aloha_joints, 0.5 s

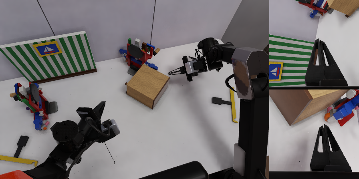R joints -8 135 -97 37 64 -109, 458 -242 57, 23 88 -42, 86 2 51, 0. L joints -42 100 -30 -60 6 67, 341 60 141, 80 -56 -24, -41 -20 -89, 0. Camera 58 25 663, 51 -13 -85, -26 -97 0
[-0.739, 1.739, -0.517, -1.039, 0.101, 1.167, 0.00, -0.145, 2.348, -1.699, 0.638, 1.122, -1.908, 0.00]

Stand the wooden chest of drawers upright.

[-0.832, 1.892, -0.615, -1.049, 0.070, 1.364, 0.00, -0.145, 2.348, -1.699, 0.638, 1.122, -1.908, 0.00]
